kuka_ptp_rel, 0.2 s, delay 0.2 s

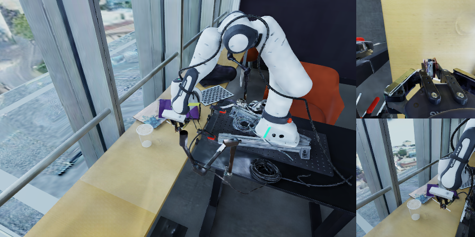R joints 28 40 -13 -128 33 165 76, 501 95 68, 1 2 -100, 100 0 1, 28. Camera 87 993 935, 33 -71 -62, -91 -42 0

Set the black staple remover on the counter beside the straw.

PTP_REL {A1 -0.89, A2 1.52, A3 0.91, A4 0.85, A5 0.02, A6 0.89, A7 -0.10}
GRIP(0.0)
